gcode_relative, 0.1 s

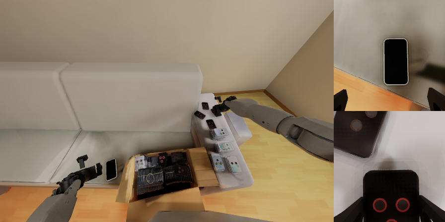R 773 -378 266, 40 10 -91, 24 -97 0, 59. L 314 516 234, 47 18 -87, 36 -93 0, 89. Base. Camera 158 59 971, 66 0 -75, 0 -100 0

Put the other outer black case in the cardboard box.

T1 G91 G1 X4.2 Y-2.3 Z7.5 A0.1 B-0.6 C-0.3 S26.8
